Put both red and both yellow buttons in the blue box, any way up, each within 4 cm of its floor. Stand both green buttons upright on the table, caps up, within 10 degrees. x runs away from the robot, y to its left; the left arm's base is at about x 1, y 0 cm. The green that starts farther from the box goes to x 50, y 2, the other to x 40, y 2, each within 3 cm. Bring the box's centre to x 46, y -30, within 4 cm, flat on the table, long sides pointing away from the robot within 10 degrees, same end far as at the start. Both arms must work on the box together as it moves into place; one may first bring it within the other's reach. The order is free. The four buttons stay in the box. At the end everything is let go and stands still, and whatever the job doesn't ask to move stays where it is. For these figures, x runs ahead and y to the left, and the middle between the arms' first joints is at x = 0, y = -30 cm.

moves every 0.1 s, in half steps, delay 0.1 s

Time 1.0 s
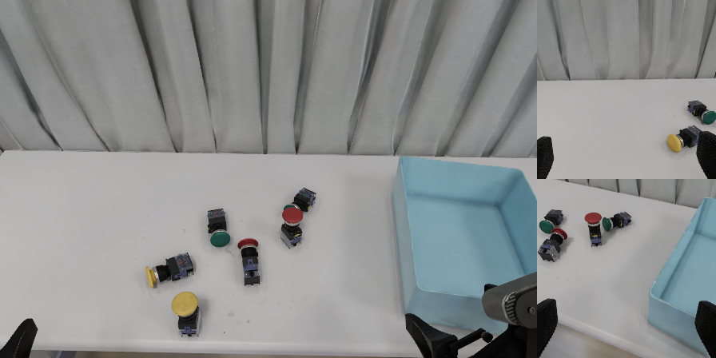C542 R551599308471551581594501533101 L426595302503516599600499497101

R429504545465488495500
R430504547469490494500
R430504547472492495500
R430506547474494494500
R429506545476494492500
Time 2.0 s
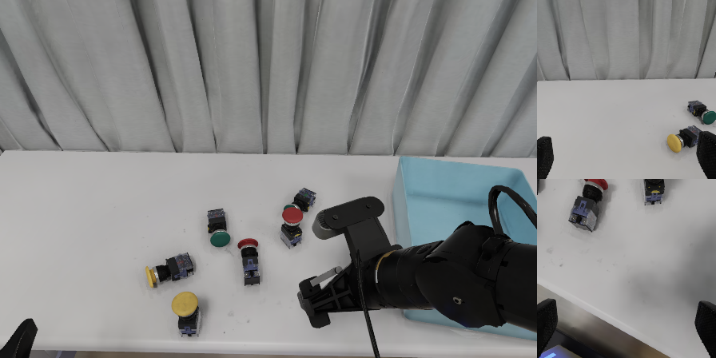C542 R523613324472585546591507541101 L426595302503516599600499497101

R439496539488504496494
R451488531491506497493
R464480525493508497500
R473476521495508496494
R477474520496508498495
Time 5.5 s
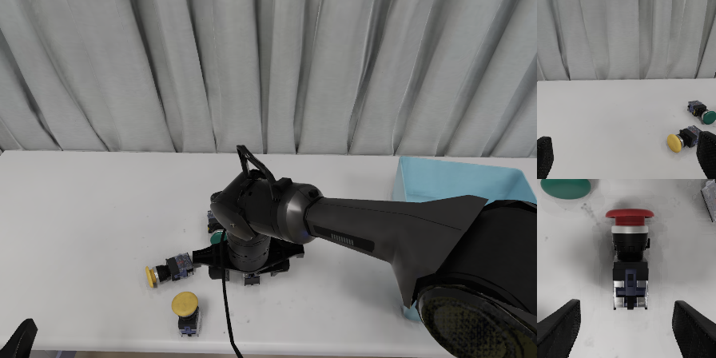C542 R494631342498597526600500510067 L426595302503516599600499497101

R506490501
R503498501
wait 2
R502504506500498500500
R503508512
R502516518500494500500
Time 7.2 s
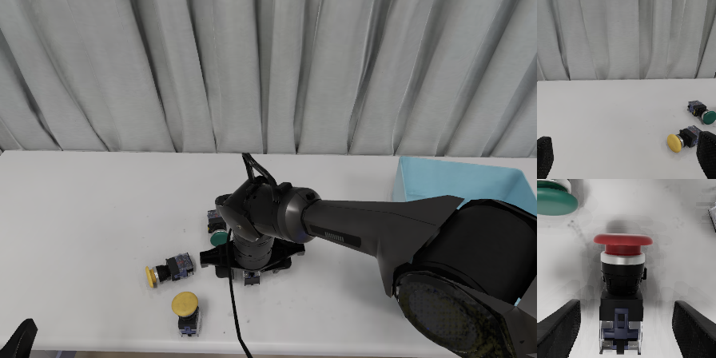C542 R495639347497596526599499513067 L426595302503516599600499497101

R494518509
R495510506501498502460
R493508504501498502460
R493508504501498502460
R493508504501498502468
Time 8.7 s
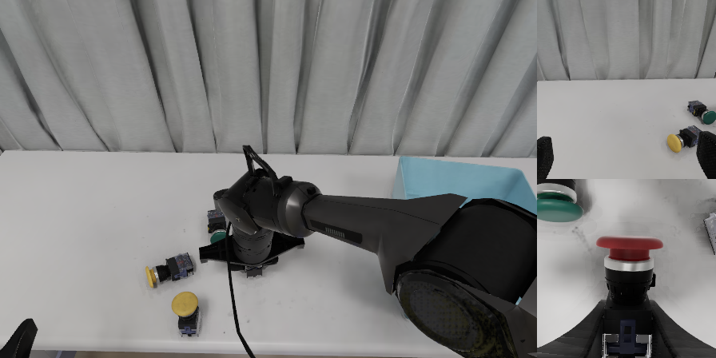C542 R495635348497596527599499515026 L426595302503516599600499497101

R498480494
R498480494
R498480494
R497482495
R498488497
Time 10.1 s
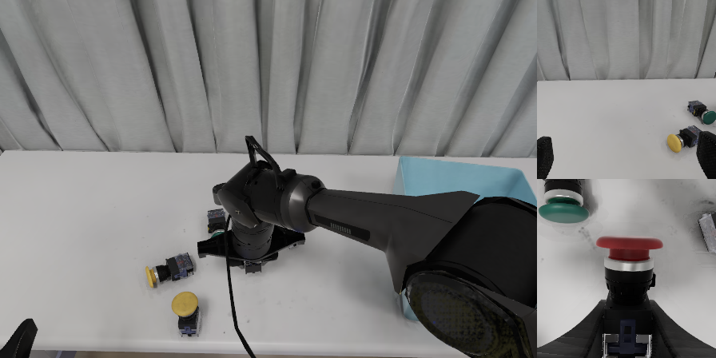C542 R495632347497596527599499515026 L426595302503516599600499497101

R537458511500498500490
R552444516
R561440519499498498490
R564442517499496498490
R566448516
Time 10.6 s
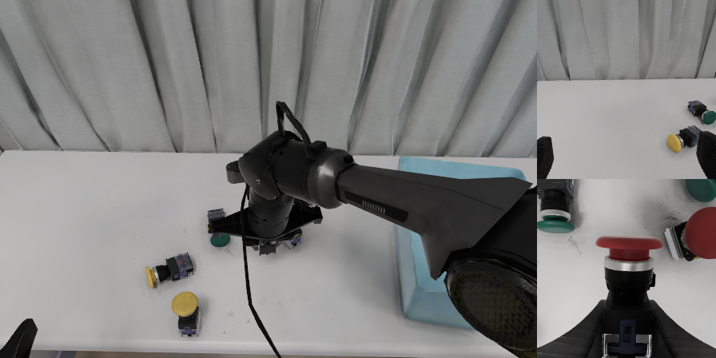C542 R503621350496596527599500517026 L426595302503516599600499497101

R566450518499496498490
R571458519
R574464520499496498490
R576470523
R579476524499496498490
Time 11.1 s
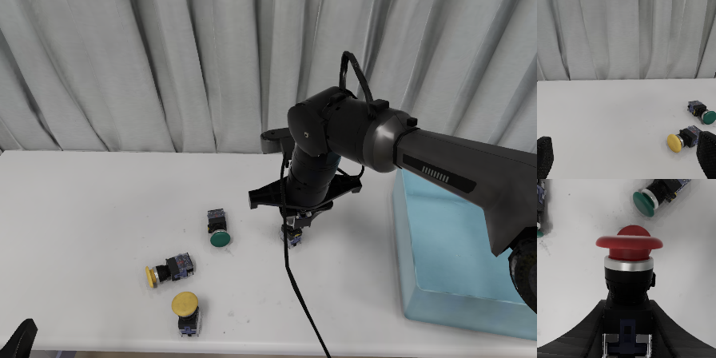C542 R515611354495596527598500520026 L426595302503516599600499497101

R581488523497496499490 L505502504493502500500
R583496523497496499490 L508506509484504498500
R583502523497496499490 L518510519473508499500
R584508520 L527506525464512498500
R583512519496496501490 L534504532460514498500
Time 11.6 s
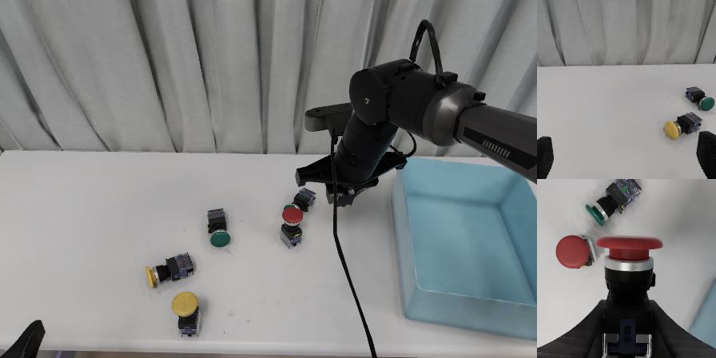C542 R534606360494596528597499523026 L428599303506530595600499494101

R583514519496496501490 L537506537460514498500
R581516520496496501490 L542510544460514498500
R581516520496496501490 L546514546460512501500
R581516523497496502490 L551516550461510500500
R579514524497496502490 L550518553462510501500
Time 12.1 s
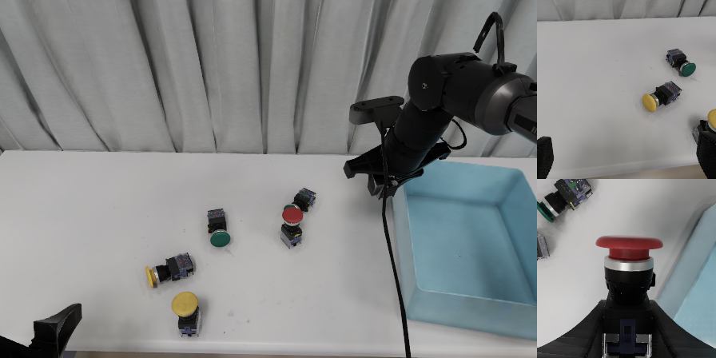C542 R552605364494596527596499526026 L437602311515557581599495485101

R578518527497496502490 L551520555466508504500
R578524527 L553520556469508504500
R576532526497496502490 L554520555471504503500
R576536526 L551520555473502504500
R573542525498496504490 L550520553479500505500
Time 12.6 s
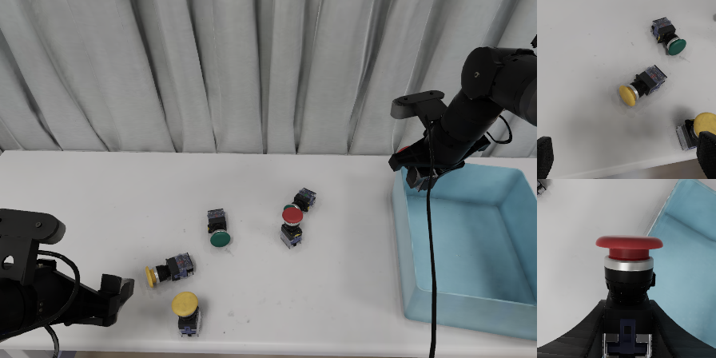C542 R567606369494596526596498529026 L446607322517573566598494481101

R571544527498496504490 L550518553482498505500
R566550526498496504490 L549516554485496506500
R561552526 L548514552487496506500
R545548520499498506490 L545512552492494506500
R532540519502498506490 L545510552493492507500
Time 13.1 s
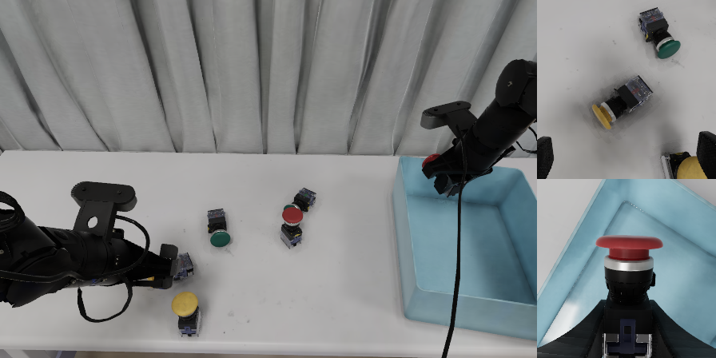C542 R582614372493597524594499533026 L458614335515582556598494483101

R522536519503498505490 L540504548497490507494
R520534518503498505490 L535498544499488506495
R518534516 L522492533502488506493
R519536514502498506490 L514486524502486506495
R517536515 L509480520503486505493
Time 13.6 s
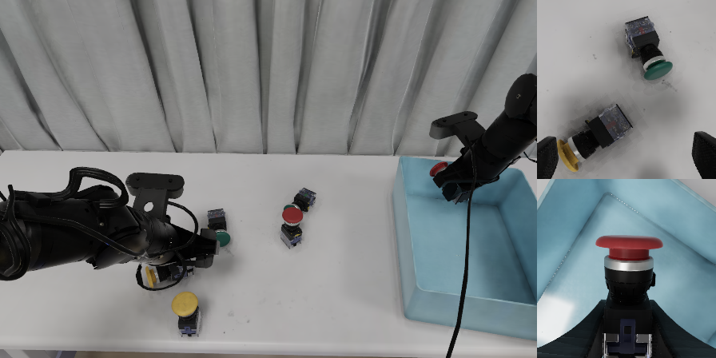C542 R587619374492597524593499536026 L468621345510584553599496488093

R517538515501498504490 L506478520504484507495
R515538514 L506474520507484507493
R515538514503500505490 L505474521507484507495
R512540514503500505490 L502472521509484506493
R511542512 L500470522509482506495
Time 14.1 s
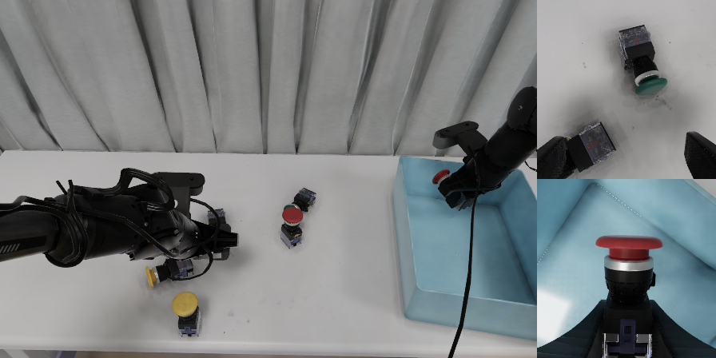C542 R591625376492597524592498539026 L473624350505584554600498495082

R508546509502500506490 L500468522512482507493
R507548507 L500466524513482508495
R503550505499500506490 L498464526514480507494
R502550503499502506490 L496462527514480507500
R498550501499502506490 L494460526516480509494
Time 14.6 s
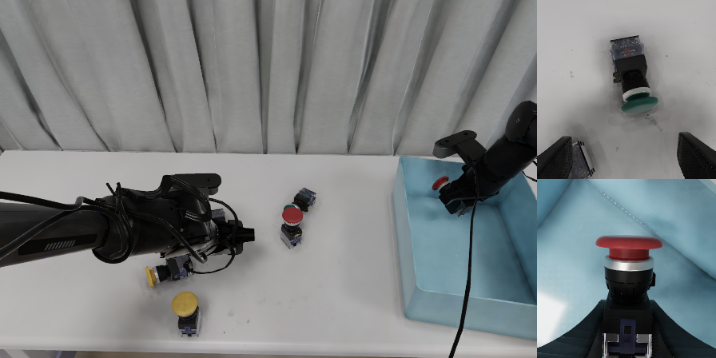C542 R593632377491597524591498542026 L478628355499582557600498504072

R498550501500504507490 L492458527517480508495
R497550502500504507490 L490458528519478507500
R497550502500506507490 L490456528520478508500
R497538499499506506490 L484448523517482508500
R496526498499506506490 L481444522517482508500
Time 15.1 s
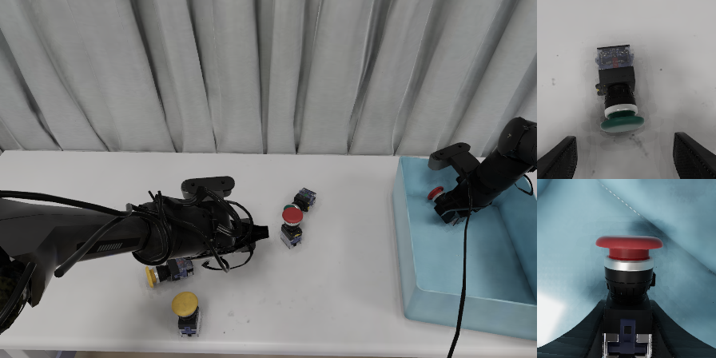C542 R593639378491597524591498542026 L482633360495580560599498512067

R496518498499504506490 L479442522517482508500
R496516498499504506490 L479442522518482509500
R496516498499504506490 L476438518518486509500
R496516498499504506530 L474436518517486508500
R496512498499504506530 L472436519517486508500
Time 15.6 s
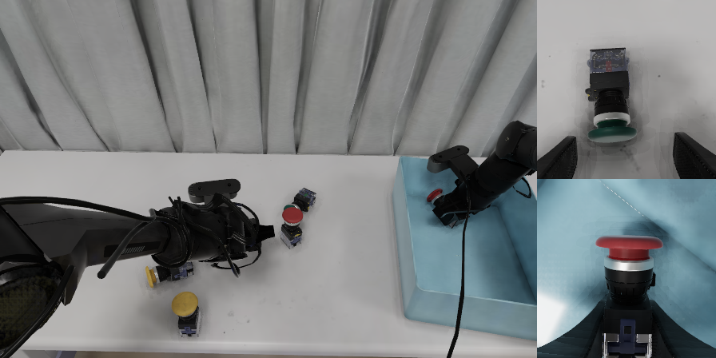C542 R593640378491597524591498542029 L483635362492578562599497516067

R499508498501504504523 L471438522518484509500
R501506497 L471438522517484510500
R501506497 L469432519517486510500
L470428513516488509500
L470424513516488509500
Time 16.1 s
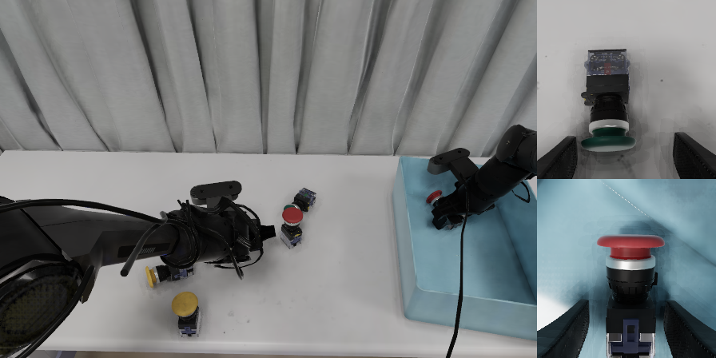C542 R593641378489596525592500540054 L483637364490577563598497518067

L469424511516488509500
L469424511516490509500
L469426511514490510500
L472430509513490508500
L477444506510490508500
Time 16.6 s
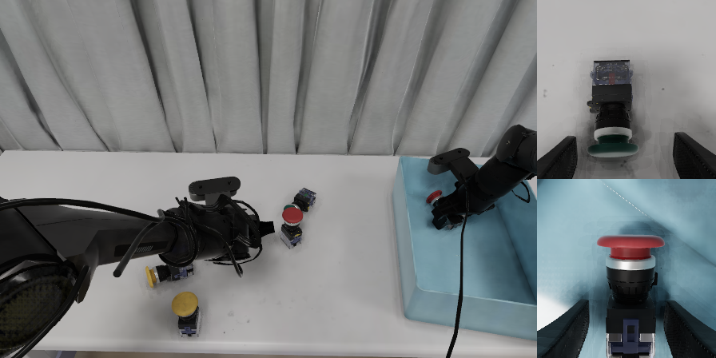C542 R593641378489596525592500540054 L482632365488575565598498520067

L482466502506494505500
L486486500503496505500
L492496498
L494502499
L496504498
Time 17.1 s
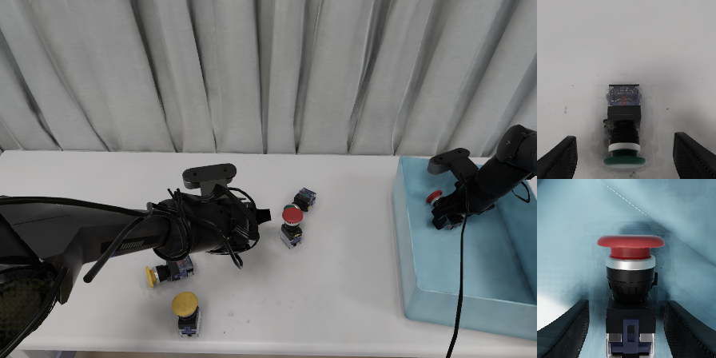C542 R593641378489596525592500540054 L480628366485572567597500523067

L499504498
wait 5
R499486498 L498506504
R501472497 L497508509
R502448496 L495514518
R501424494 L495520525500502500500
R503404498503500498500 L497524531
R507394503509500496500 L498524533501506497500
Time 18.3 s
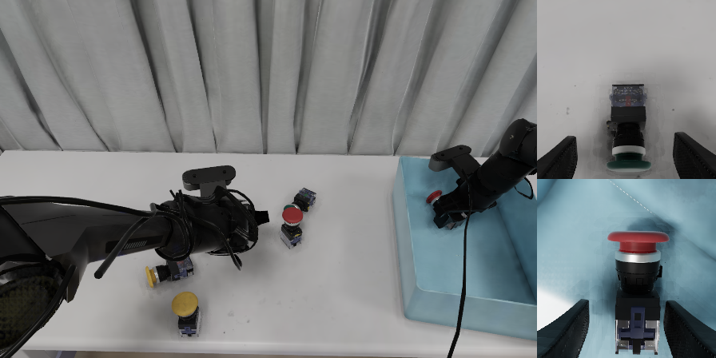C542 R592636376488596523591502541054 L479630367483572567597501523067

R509394503512502497500 L501524533501506497500
R507396503514502495500 L501522533502504496500
R507396503515502497500 L501522533
R507396503515502497500 L501522533
R508422504511502498500 L501524533
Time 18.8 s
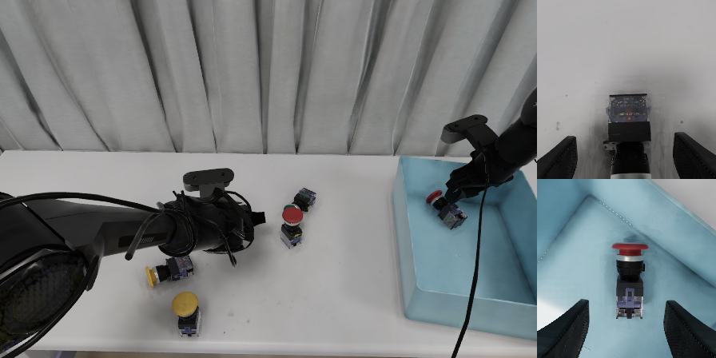C542 R593620377489595530591497541054 L478635372485572567598501521067

R505448504508502497500 L500522532
R505468504 L500522532
R505474504 L500520532
R505476504 L501512526
R505476504 L502504518
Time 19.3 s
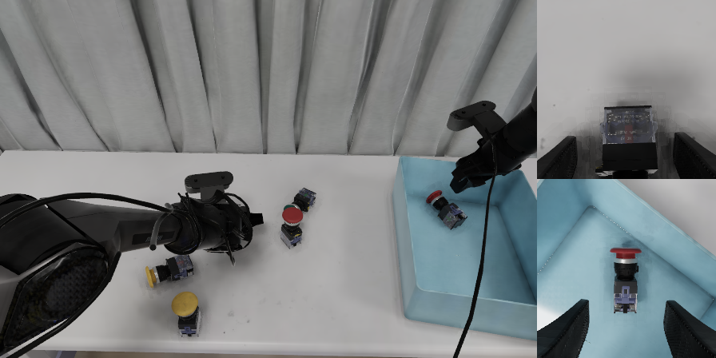C542 R593615377490594532591496541054 L477640376485572567598502521067

R503478505 L503498512502502496460
R502484503 L505496511502502496460
R501492502 L504496509501500494460
L504496509501500494465
L503496508501500497465
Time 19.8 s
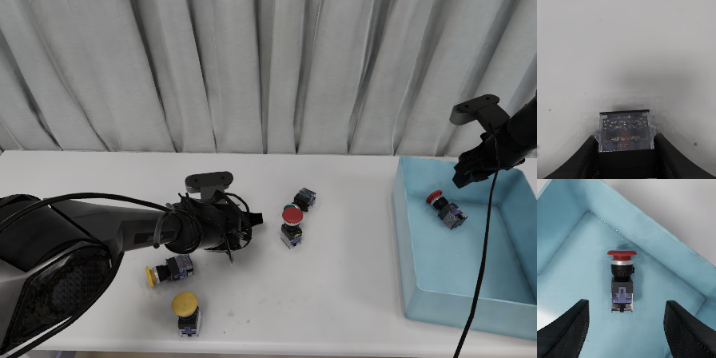C542 R593612378491594534591494540054 L477641377485572568598501520036

L502498503501500497465
L502484499
L503472493
L503472493
L503466493
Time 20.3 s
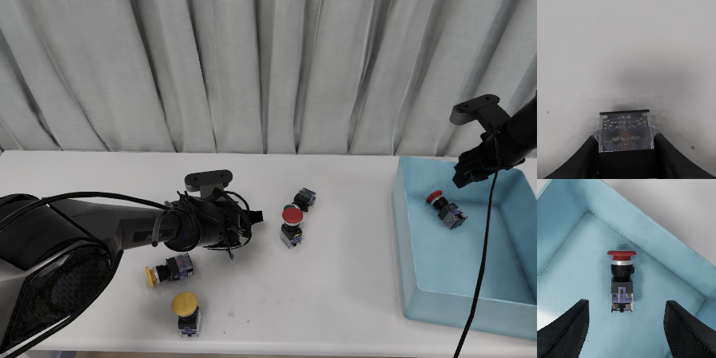C542 R593612378491594534591494540054 L478640377486573567598500520036

L502464492
L500466490
L498468489
L496470491
L497474488
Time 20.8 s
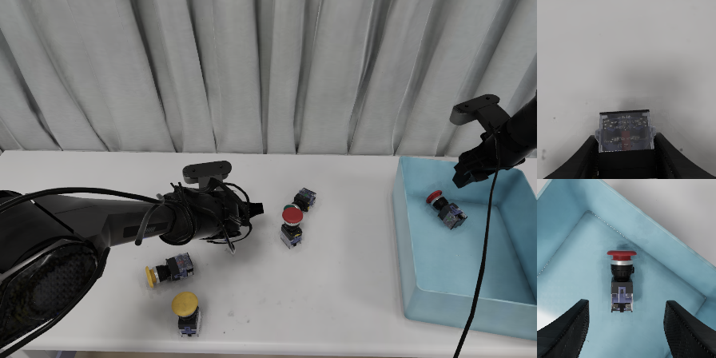C542 R593612378491594534591494540054 L478635377487572568598498520036

L498474487
L499478488
L500484490
L500490490
L502490492
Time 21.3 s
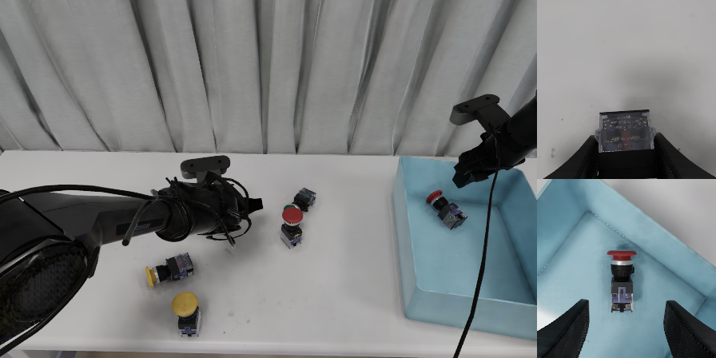C542 R593612378491594534591494540054 L477632377487572568598499521036

L502490492
L501492494
L499496496
hold
hold
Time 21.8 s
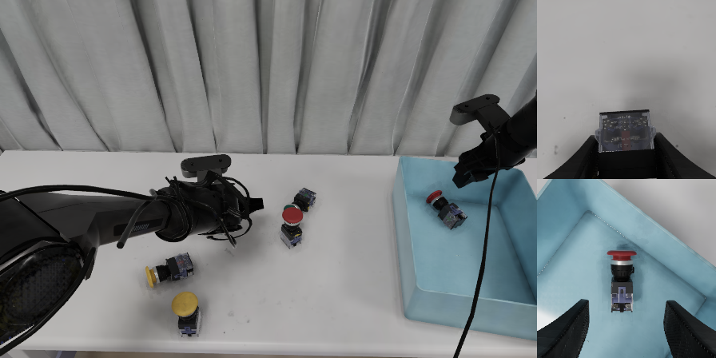C542 R593612378491594534591494540054 L478631376486572568598499521036

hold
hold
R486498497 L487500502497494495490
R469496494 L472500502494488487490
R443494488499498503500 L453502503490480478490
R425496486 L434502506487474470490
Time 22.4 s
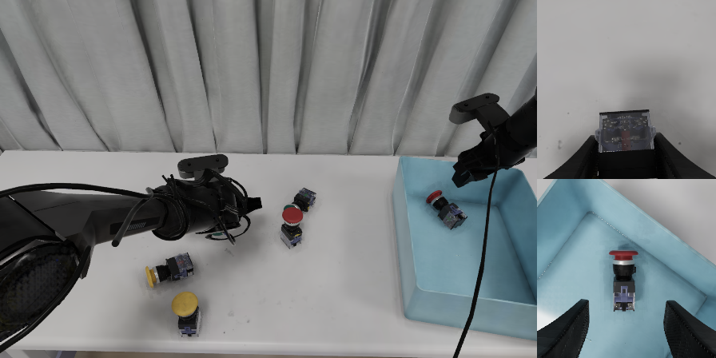C542 R591611377491594534592494540054 L475631375486575565597496526036

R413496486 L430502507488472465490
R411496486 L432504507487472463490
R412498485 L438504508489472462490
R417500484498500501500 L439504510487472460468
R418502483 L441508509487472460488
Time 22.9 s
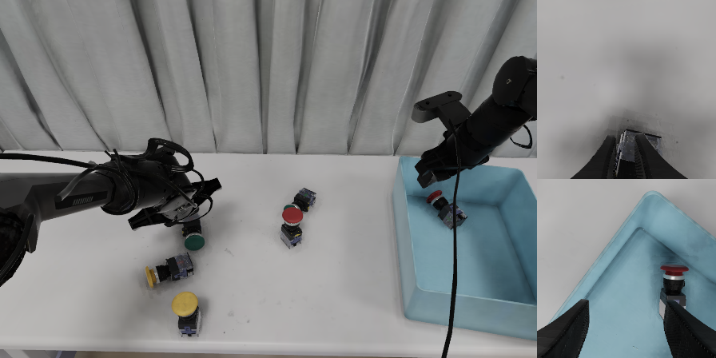C542 R574608374490594533591495541054 L460630375487583554586482547007

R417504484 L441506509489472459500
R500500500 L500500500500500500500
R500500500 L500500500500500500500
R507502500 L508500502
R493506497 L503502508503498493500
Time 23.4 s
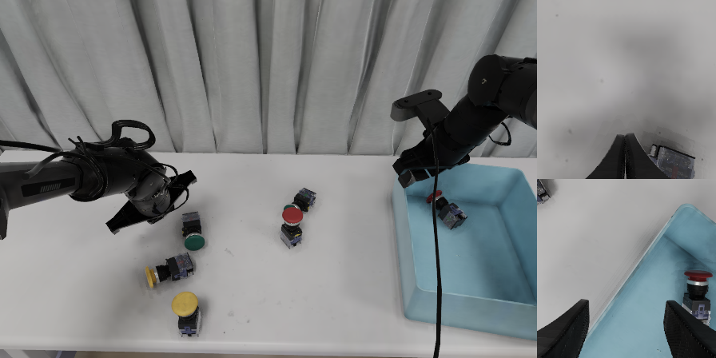C542 R566607372490594533592495540054 L452630373490588547579478558000

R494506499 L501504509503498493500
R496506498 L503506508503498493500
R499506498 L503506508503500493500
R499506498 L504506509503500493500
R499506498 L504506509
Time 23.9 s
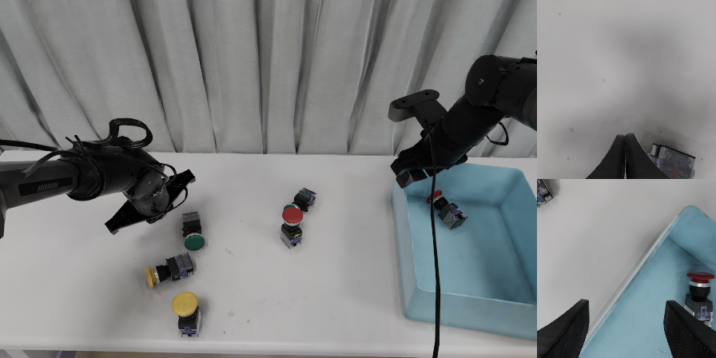C542 R565607372490594533591495541054 L452630374490588547578478558000

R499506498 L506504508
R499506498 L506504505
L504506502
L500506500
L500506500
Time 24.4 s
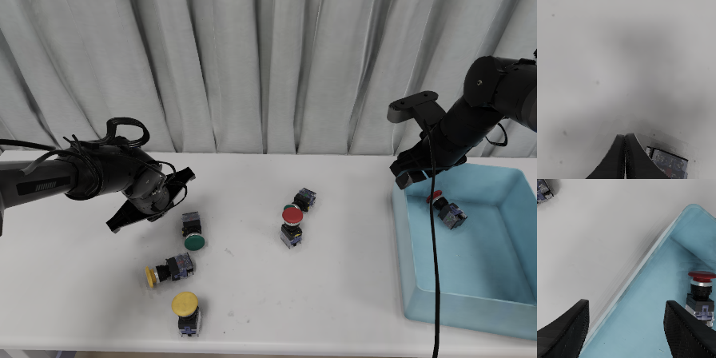C542 R565607372490594533591495541054 L452630375492587549578475558000

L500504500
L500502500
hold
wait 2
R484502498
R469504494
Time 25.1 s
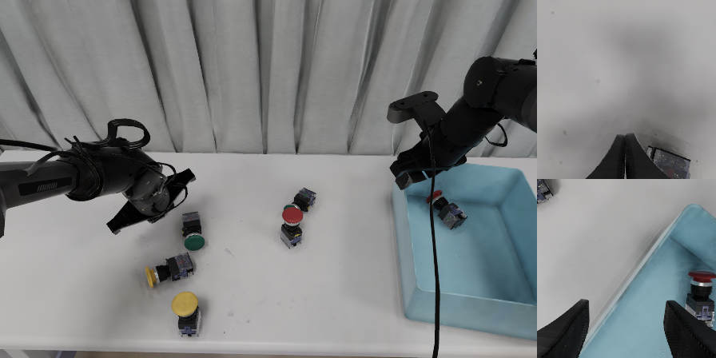C542 R565608372490594533591495541054 L452630375492587548578475558000

R446504491499498503500
R429504488
R419500485
R417500484
R423500487
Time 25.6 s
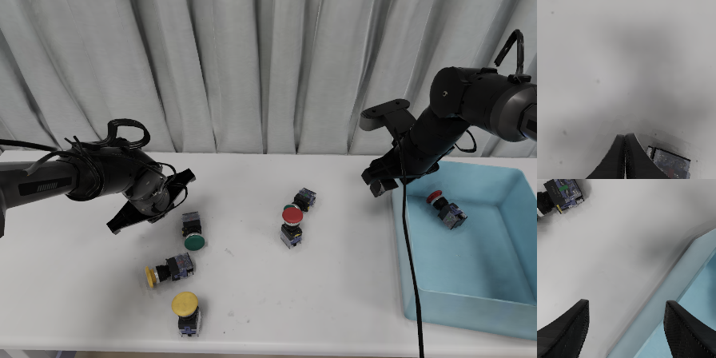C542 R552610369489594532591497542054 L452630375492587548578475558000

R432500488501500502500
R448498492
R461500493
R468500495501500502500
R471500496
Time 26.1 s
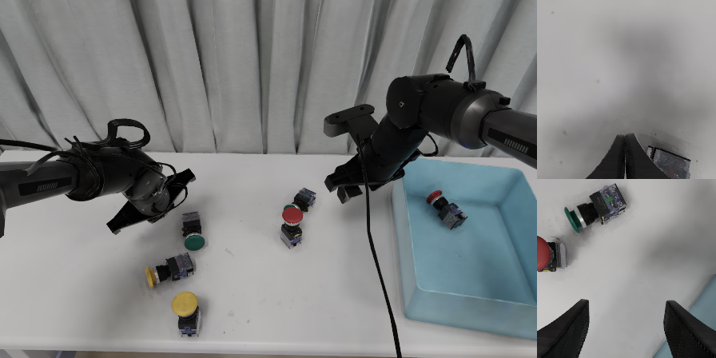C542 R539610367488594532590497543054 L452630375492587548578475558000

R471502496
R469504497501498502500
R469504497
R469506497
R469508497498500501507
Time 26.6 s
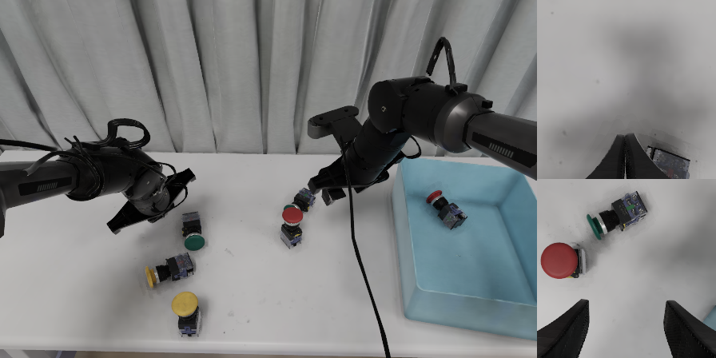C542 R532610365486594532590498543054 L452630375492587548578475558000

R469510497498500501507
R468508500500498500506
R468506502
R467504505503498501505
R467504505
